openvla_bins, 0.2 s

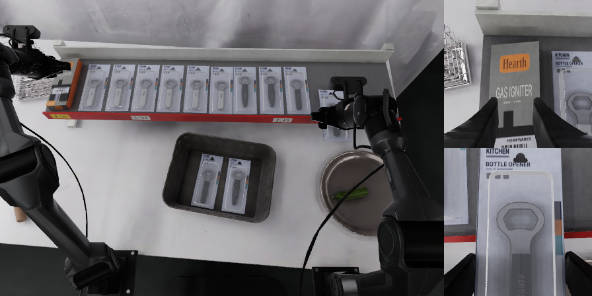R 304 -77 803, 4 0 100, 100 2 -4, 68. L -469 -220 830, 4 -17 99, 100 2 -4, 27. Camera 881, -1 -40 -92

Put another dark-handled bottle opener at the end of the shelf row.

129 125 133 129 129 127 160 128 128 128 128 128 128 69
